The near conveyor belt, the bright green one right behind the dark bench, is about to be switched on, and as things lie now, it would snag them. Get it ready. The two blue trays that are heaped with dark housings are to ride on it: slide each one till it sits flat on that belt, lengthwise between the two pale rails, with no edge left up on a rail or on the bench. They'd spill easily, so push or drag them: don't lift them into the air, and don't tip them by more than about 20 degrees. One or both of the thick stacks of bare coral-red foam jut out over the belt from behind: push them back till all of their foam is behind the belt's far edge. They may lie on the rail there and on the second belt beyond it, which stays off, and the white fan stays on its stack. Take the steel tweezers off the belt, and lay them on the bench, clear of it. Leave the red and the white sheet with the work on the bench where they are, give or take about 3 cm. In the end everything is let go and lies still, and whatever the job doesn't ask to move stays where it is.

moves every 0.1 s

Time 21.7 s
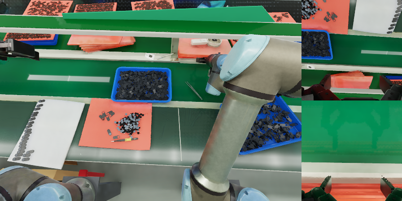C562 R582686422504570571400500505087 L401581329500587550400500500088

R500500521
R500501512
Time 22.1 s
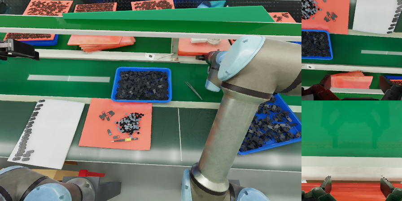C562 R582686427504570571400500505087 L401581329500587550400500500088

hold
R497496490501500500460
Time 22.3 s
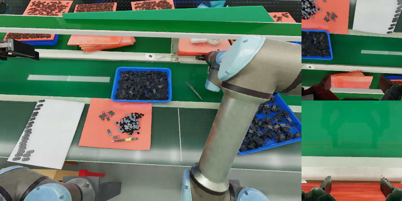C562 R582686426504570571400500505087 L401581329500587550400500500088

R493493480501500500460
R486484459499499500460
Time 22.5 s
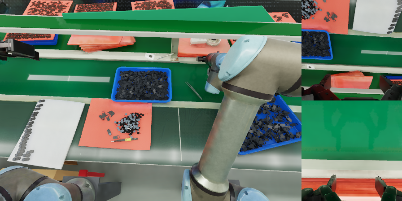C562 R580685422504570572400500505064 L401581329500587550400500500088

R481478446496498499463
R475477435488491496479
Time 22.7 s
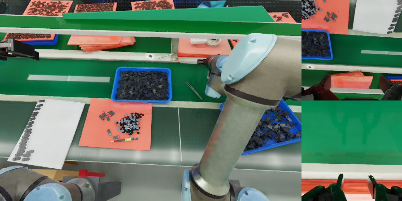C562 R577681411503572569400501503042 L401581329500587550400500500088

R473482433481485494489
R475487439474480493500
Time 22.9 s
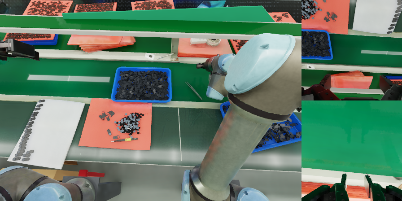C562 R572679400499581559400504492035 L401581329500587550400500500088

R477491446472479493500
R480494455471478492500
